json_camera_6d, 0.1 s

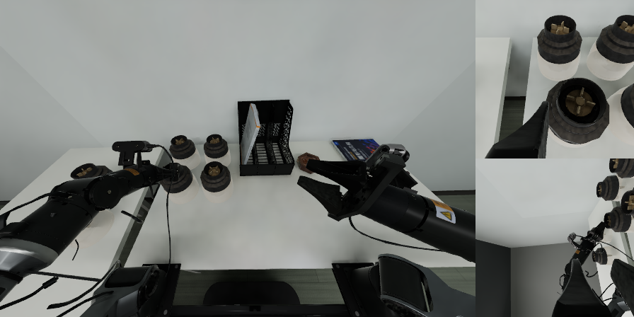R 127 27 236, -84 -37 39, -2 75 66, 36. L -251 33 445, 1 -12 99, 100 -3 -1, 100. Camera 539, -3 -68 -73
{"right": {"position": [0.127, 0.027, 0.236], "rotation": [0.536, -0.550, 0.641, -0.024, 0.749, 0.663], "gripper": 0.036}, "left": {"position": [-0.251, 0.033, 0.445], "rotation": [-0.026, -0.992, -0.122, 1.000, -0.025, -0.012], "gripper": 0.100}}

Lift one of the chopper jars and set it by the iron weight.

{"right": {"position": [0.127, 0.024, 0.234], "rotation": [0.534, -0.548, 0.644, -0.033, 0.748, 0.663], "gripper": 0.036}, "left": {"position": [-0.251, 0.033, 0.445], "rotation": [-0.026, -0.992, -0.122, 1.000, -0.025, -0.012], "gripper": 0.100}}
